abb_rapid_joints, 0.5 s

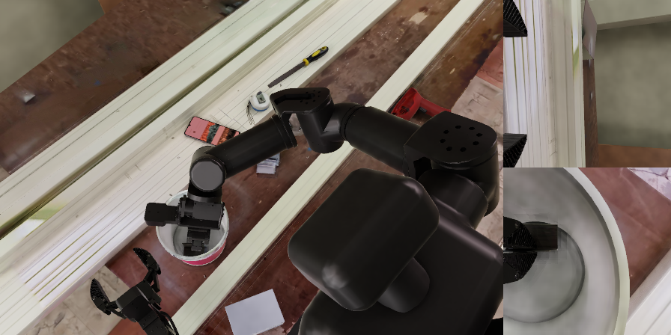R joints -63 -13 87 -73 -112 55 -46, 388 45 51, 8 15 -98, 60 -79 -7, 3. L joints 18 13 -3 -107 9 7 -4, 486 219 149, 96 -16 -24, -17 -99 0, 105. Camera 86 177 1140, 28 -33 -90, -77 -64 0
T_ROB_R: MoveAbsJ [-62.9,-13.0,87.2,-73.4,-111.9,55.4,-45.9], vmax, fine, tool0;
T_ROB_R: g_MoveTo 3.4;
T_ROB_L: MoveAbsJ [18.1,12.5,-2.6,-107.4,8.9,7.3,-3.7], vmax, fine, tool0;
T_ROB_L: g_MoveTo 105.2;

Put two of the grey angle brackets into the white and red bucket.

T_ROB_R: MoveAbsJ [-62.3,-12.5,87.8,-72.3,-110.5,54.9,-44.4], vmax, fine, tool0;
T_ROB_R: g_MoveTo 0.0;
